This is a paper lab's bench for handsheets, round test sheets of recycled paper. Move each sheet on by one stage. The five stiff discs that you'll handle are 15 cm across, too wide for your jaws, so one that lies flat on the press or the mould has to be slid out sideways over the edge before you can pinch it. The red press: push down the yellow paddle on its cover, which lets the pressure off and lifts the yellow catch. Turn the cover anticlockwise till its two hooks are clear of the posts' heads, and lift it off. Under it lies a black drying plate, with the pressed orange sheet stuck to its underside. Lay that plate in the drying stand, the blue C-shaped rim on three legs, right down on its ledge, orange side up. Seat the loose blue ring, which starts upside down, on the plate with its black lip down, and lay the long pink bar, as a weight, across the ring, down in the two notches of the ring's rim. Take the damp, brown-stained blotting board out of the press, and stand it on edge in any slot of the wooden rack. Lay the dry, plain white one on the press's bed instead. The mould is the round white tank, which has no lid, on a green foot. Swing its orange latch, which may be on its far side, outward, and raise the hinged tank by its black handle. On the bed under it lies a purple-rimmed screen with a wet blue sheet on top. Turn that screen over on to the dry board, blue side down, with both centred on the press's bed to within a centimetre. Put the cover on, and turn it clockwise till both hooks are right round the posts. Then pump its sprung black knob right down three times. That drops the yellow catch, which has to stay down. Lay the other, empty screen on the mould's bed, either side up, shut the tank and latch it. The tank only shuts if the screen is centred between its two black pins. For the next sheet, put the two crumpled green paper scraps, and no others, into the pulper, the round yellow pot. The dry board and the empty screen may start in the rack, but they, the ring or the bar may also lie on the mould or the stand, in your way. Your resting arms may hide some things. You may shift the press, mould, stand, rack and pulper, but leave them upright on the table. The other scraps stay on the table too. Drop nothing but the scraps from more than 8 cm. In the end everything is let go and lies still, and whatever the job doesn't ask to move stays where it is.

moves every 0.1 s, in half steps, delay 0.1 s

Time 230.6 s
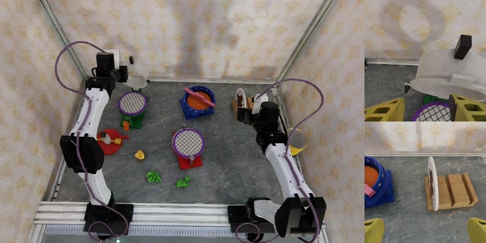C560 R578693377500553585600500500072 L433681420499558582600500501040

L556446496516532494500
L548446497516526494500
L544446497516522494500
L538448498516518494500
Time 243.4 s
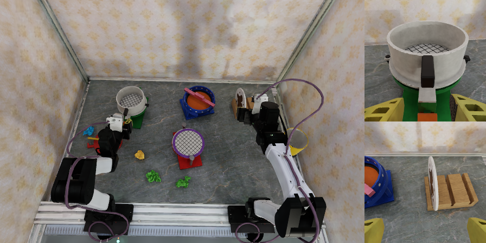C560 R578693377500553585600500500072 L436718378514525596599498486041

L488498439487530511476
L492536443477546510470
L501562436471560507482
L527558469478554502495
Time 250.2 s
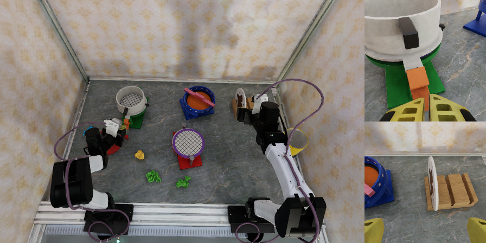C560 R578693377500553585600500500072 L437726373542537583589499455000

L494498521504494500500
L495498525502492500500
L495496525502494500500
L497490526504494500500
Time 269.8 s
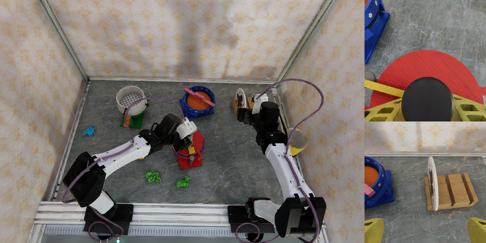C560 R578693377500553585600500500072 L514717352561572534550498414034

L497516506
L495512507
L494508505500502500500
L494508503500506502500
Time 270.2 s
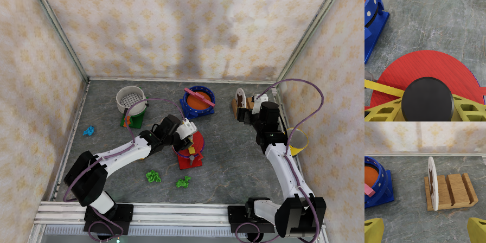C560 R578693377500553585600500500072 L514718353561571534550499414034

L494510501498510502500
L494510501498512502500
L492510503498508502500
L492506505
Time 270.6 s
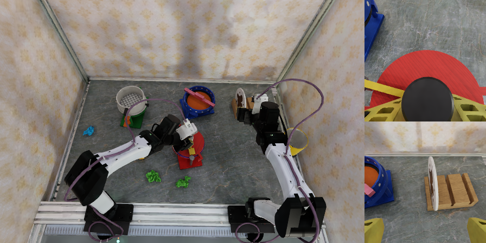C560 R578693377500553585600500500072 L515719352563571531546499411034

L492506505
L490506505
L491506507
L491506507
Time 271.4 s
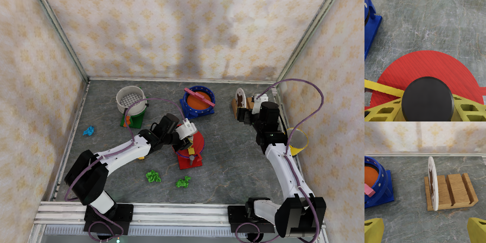C560 R578693377500553585600500500072 L515719352564571530543498410034

L494506503
L494506501
L494504501
L494504501
L496504500
L496504500
L496504498
L498504498
L498504498
L498504498
L498504498
L498504498
L498504498
L498504498
L498504498
L498504498498504502500
L498504498498506502500
L498504498498510502500
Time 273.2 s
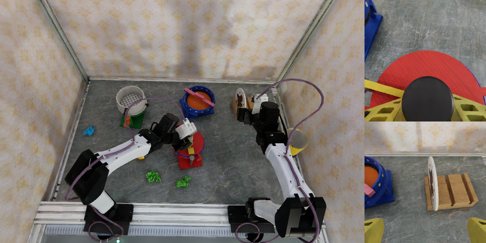C560 R578693377500553585600500500072 L515719353564571530543499410034

L498504496498514500500
L498504496500516500500
L499504494500518500500
L501504492500518500500
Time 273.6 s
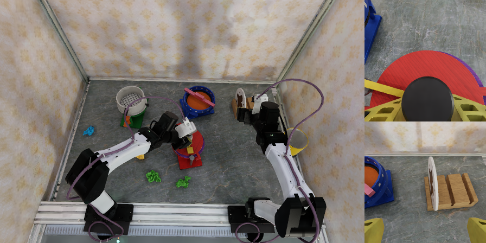C560 R578693377500553585600500500072 L514719353564571528540499409034

L501504492500520500500
L503504490498522500500
L503504488498524500500
L503504488500526500500
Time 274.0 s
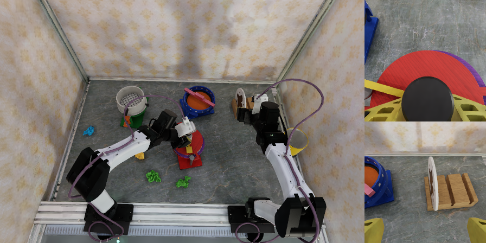C560 R578693377500553585600500500072 L514719354566571524535499406034

L503502486500528500500
L502502484498530500500
L502500484498530500500
L500500484500528500500
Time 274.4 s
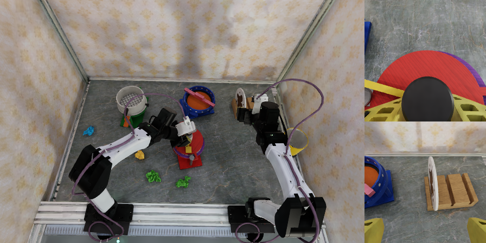C560 R578693377500553585600500500072 L514719354567572518527499404034

L499498486500526500500
L497498488500520500500
L499498490502516498500
L501498490502514498500
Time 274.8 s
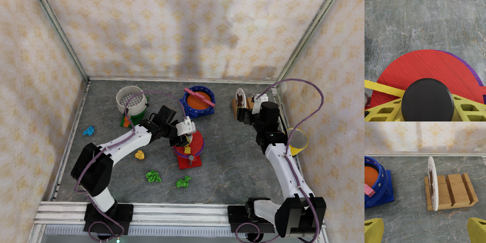C560 R578693377500553585600500500072 L514719353567573512520499402034

L501498492502512496500
L503496492502512496500
L503496494502508496500
L506498495500506496500
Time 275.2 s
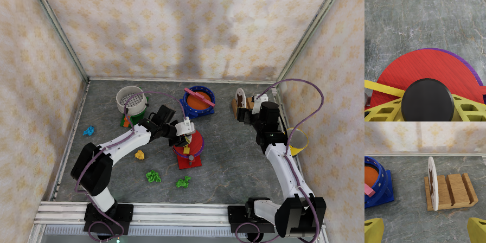C560 R578693377500553585600500500072 L514719353568573511516499401034

L506498495
L506498495
L506498495
L506498495
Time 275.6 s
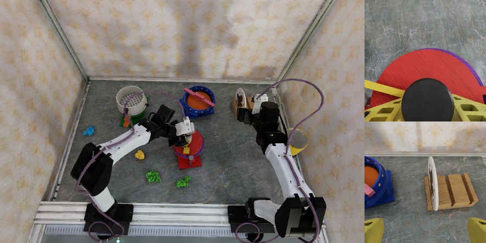C560 R578693377500553585600500500072 L513719353568572510516499401034

L506498495
L506498495
L506498495
L506498495
L506498495
L504498498
L504498498
hold
L502498500500500500526
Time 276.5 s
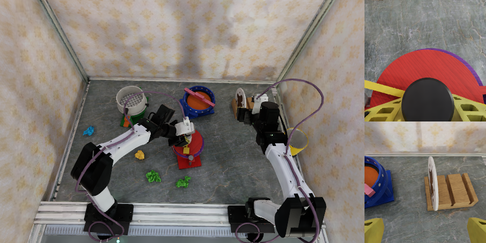C560 R578693377500553585600500500072 L513719353569572510515499401034

L502498500500500500526
L494488503500496500515
L484480506500492502500
L472464503498492502500
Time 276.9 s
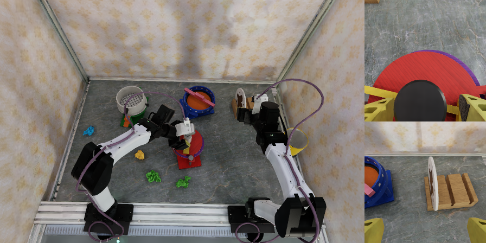C560 R578693377500553585600500500072 L514719352570571507511499401059

L464450500498492502500
L458434498500492502500
L454420499504492500500
L465406494497482508484
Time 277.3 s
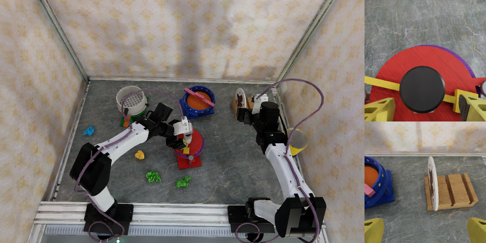C560 R578693377500553585600500500072 L511716351569572506511497401059

L475402489490472517484
L483404488481454530469
L478418484472438543477
L474450483470422555473
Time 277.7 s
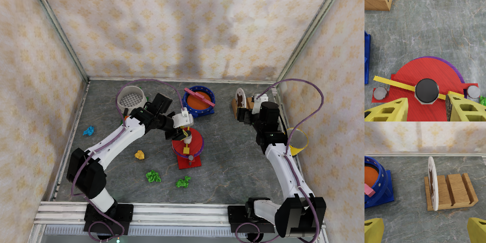C560 R578693377500553585600500500072 L511700352566574510518497402027

L467486487466408564485
L464540500469408566487
L461566510476410563500
L462566522487430550500
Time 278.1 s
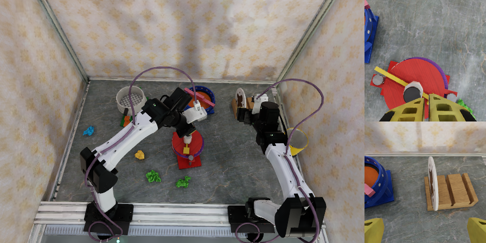C560 R578693377500553585600500500072 L517693349547587515545492411000

L467550532498448534500
L467522530504464522500
L468502523507472513500
L472492519509478511500
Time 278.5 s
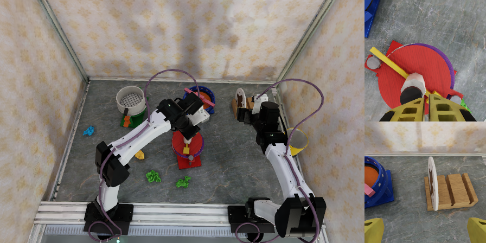C560 R578693377500553585600500500072 L516702351531594515560493420000

L472492517507480511500
L474492517507480511500
L474494517507480511500
L475500515507482509500
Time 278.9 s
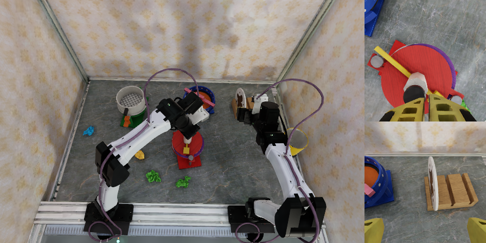C560 R578693377500553585600500500072 L516701351530594517562494422000

L479504510505488510500
L485504508505492508500
L490502503502496504500
L496502500
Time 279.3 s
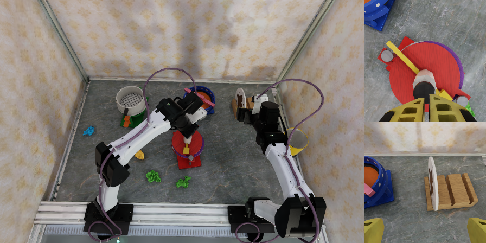C560 R578693377500553585600500500072 L513701353526594521567498426000

hold
hold
hold
hold
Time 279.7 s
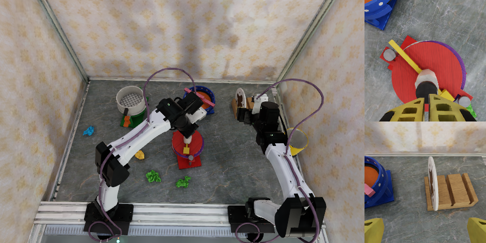C560 R578693377500553585600500500072 L513701353525594522568499427000

hold
L502496500
L502494500
L504494500
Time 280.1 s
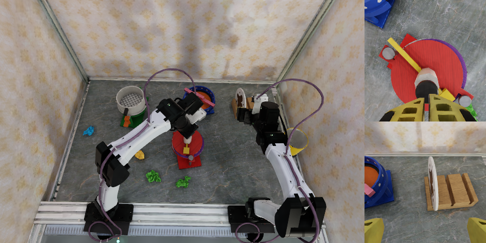C560 R578693377500553585600500500072 L512702353524595521568499427000

L504492500
L504492500
L502504502
L502514504
L496530498496500502500
L494536497494500505500
L487548491491500509500
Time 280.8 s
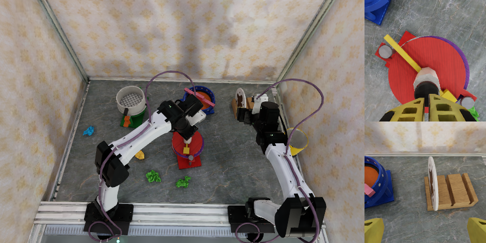C560 R578693377500553585600500500072 L512705353523595520568499427000

L480566486487500513500
L474574481484500518500
L469576477482500520500
L463580472478500524500
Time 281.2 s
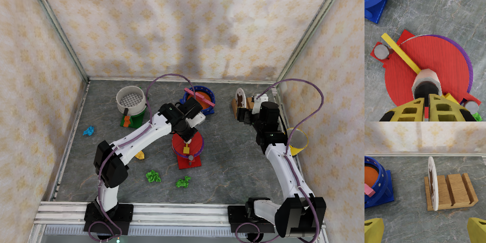C560 R578693377500553585600500500072 L512709353523595520568499427000

L456592464473500529500
L452598461471500533500
L445604457468500538500
L447604457468500538500
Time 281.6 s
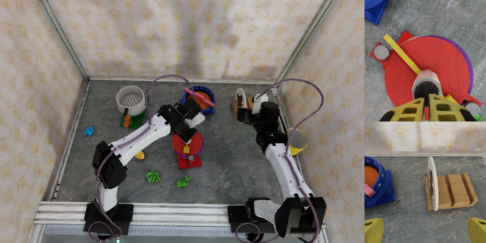C560 R578693377500553585600500500072 L512709353524595521568499427000

L447604455466500538500
L465566471476500525500
L485528488487502513500
L496490498494502505500
L505452508502500498500
L505454508
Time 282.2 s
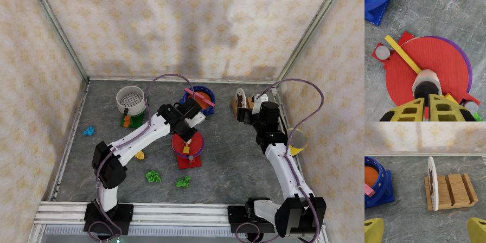C560 R578693377500553585600500500072 L512707353525594522568499427000

L498472502
L494500497493500507500
L494514497491500509500
L489548495489500513500
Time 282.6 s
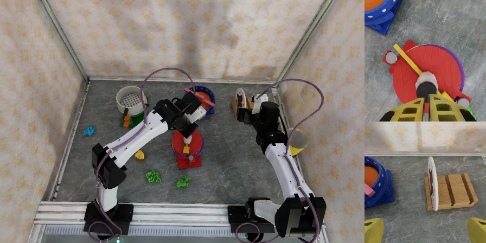C560 R578693377500553585600500500072 L513699353528593524568499427000

L487574493488500515500
L483590488484500518500
L483590488482500518500
L485576490486500516500
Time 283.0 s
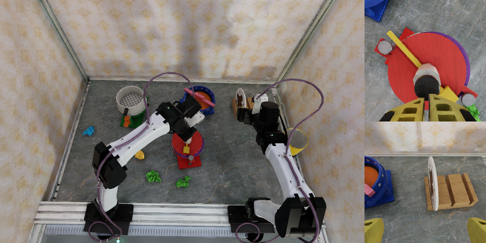C560 R578693377500553585600500500072 L510706351523595520568499427000

L478584484482500520500
L472590479478500524500
L465590473477500527500
L460596468473500529500
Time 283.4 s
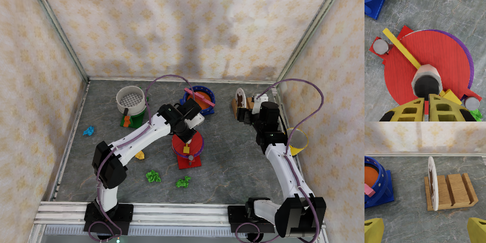C560 R578693377500553585600500500072 L510709351522596519568499427000

L456604464471500533500
L456604464469500533500
L456604466469500533500
L476564482480500522500
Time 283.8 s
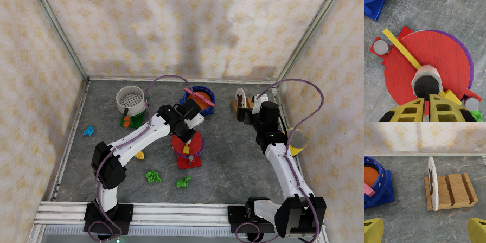C560 R578693377500553585600500500072 L510709351523595520568499427000

L494526499491500509500
L505490508498502502500
L516452516505502493500
L514454515
L505474508
L496500500493500507500
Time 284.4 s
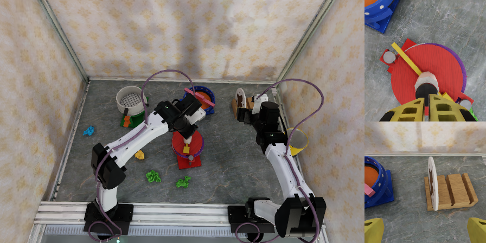C560 R578693377500553585600500500072 L513701353528593525568499427000

L494514499491500509500
L491546495489500513500
L487574491486500516500
L483590488482500518500
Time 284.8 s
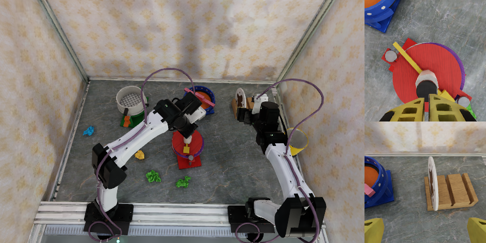C560 R578693377500553585600500500072 L512700353526594523568499427000

L480594486482500520500
L485580491486500518500
L480586486482500520500
L474590479478500522500
